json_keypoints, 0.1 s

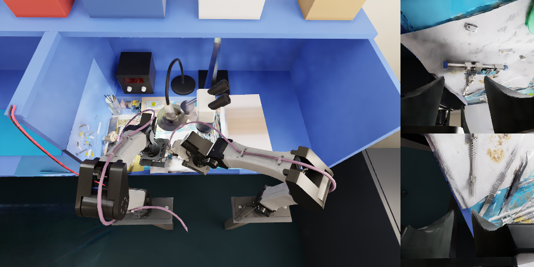R 151 16 49, 18 36 -92, 93 -35 5, 29. L 198 146 25, 5 -16 -99, 99 -15 8, 65. Camera -117 33 852, 46 -3 -89, -2 -100 2
{"right": {"points": [129.2, -26.9, 158.5, 128.0, 24.7, 47.4, 174.1, 7.3, 49.8]}, "left": {"points": [191.7, 165.8, 143.0, 240.0, 139.7, 28.1, 156.4, 152.6, 21.4]}}

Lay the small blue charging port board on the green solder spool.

{"right": {"points": [130.5, -23.4, 163.5, 130.9, 29.3, 52.8, 177.6, 11.5, 55.8]}, "left": {"points": [212.4, 155.5, 154.6, 256.3, 126.5, 38.7, 173.8, 146.4, 33.6]}}
